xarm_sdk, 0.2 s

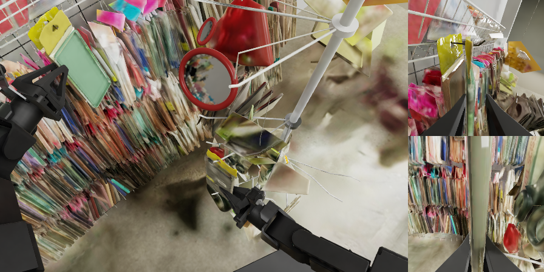R 374 16 621, 89 43 -13, 43 -90 0, 10. L 648 268 902, 70 -71 1, -70 -68 22, 24. Camera 186 153 1380, 41 -17 -90, -39 -92 0
right.set_servo_cartesian([374.2, 15.6, 621.3, -179.3, -82.3, 25.0])
right.set_gripper_position(84)
left.set_servo_cartesian([648.3, 268.4, 902.4, 88.6, -77.1, 45.8])
left.set_gripper_position(204)

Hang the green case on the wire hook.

right.set_servo_cartesian([376.3, 5.1, 619.1, -180.6, -82.2, 25.8])
right.set_gripper_position(0)
left.set_servo_cartesian([639.2, 276.6, 905.0, 87.9, -77.6, 47.2])
left.set_gripper_position(212)
